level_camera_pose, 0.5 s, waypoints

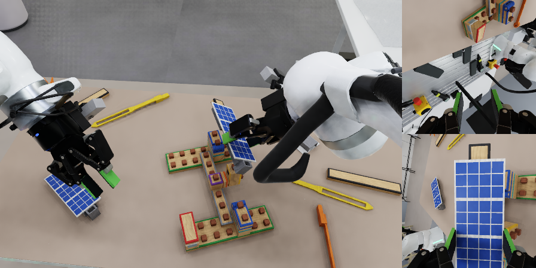R 83 556 434, -65 74 16, 75 60 27, 72. L -186 510 291, 59 67 -46, 78 -61 11, 48. Camera 738, 0 77 64, 100 0 0
R521639359435574516575560527072 L453628323559567454578439511048

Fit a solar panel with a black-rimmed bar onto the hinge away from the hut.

R514639368468586541589542481032 L422628334555578470576468557048
